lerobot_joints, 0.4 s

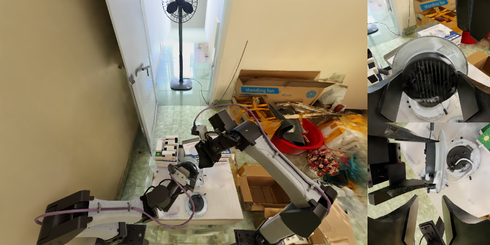R joints 38 93 105 -73 -27 -10, 226 -42 283, 6 62 -78, 82 -47 -32, 35. L joints -68 75 24 56 -35 6, 228 8 215, 84 -55 7, -54 -84 -6, 76. Camera -77 23 837, 69 3 -72, 4 -100 0
{"right_j1.pos": 37.9, "right_j2.pos": 93.4, "right_j3.pos": 104.7, "right_j4.pos": -72.7, "right_j5.pos": -27.1, "right_j6.pos": -9.6, "right_grip.pos": 40, "left_j1.pos": -68.3, "left_j2.pos": 74.8, "left_j3.pos": 23.9, "left_j4.pos": 55.8, "left_j5.pos": -35.0, "left_j6.pos": 6.0, "left_grip.pos": 88}

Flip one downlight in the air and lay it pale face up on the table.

{"right_j1.pos": 37.7, "right_j2.pos": 101.3, "right_j3.pos": 105.2, "right_j4.pos": -73.1, "right_j5.pos": -27.1, "right_j6.pos": -9.4, "right_grip.pos": 40, "left_j1.pos": -68.3, "left_j2.pos": 74.8, "left_j3.pos": 23.9, "left_j4.pos": 56.0, "left_j5.pos": -35.0, "left_j6.pos": 6.0, "left_grip.pos": 71}
